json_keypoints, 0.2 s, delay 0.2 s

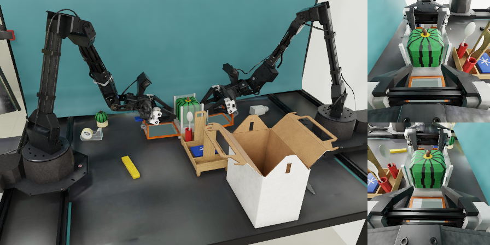R 206 -62 87, -4 95 -31, 100 5 1, 60. L 198 69 85, 4 -95 -31, -100 -4 0, 60. Camera -811 277 627, 84 -21 -49, -24 -97 0
{"right": {"points": [211.0, -175.5, 124.9, 166.3, -63.5, 87.0, 245.8, -59.9, 87.5]}, "left": {"points": [193.2, 182.8, 122.6, 157.7, 67.1, 85.4, 237.9, 70.4, 85.3]}}

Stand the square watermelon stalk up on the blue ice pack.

{"right": {"points": [212.1, -165.2, 121.8, 165.6, -53.5, 84.5, 246.5, -49.1, 84.5]}, "left": {"points": [194.2, 172.2, 120.8, 159.2, 56.3, 83.7, 240.1, 60.2, 83.6]}}
